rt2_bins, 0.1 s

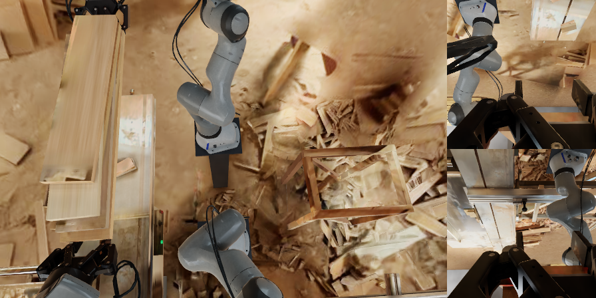R 245 -255 708, -1 68 -74, -100 -1 1, 56. L 242 266 711, 1 -69 -73, 100 1 0, 56. Camera -33 322 1355, -2 -35 -94, -100 7 0

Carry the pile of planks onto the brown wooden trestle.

0 121 129 132 128 128 128 91 121 129 132 128 128 128 91
